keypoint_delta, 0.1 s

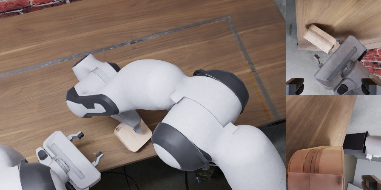R -39 1055 344, 53 66 -54, 46 -75 -47, 77. L -165 982 260, 70 17 70, -71 0 71, 78. Camera 1127, 0 92 40, 100 0 0

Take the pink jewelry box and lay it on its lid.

R503498497478515521494524506 L500500500497500503503500497
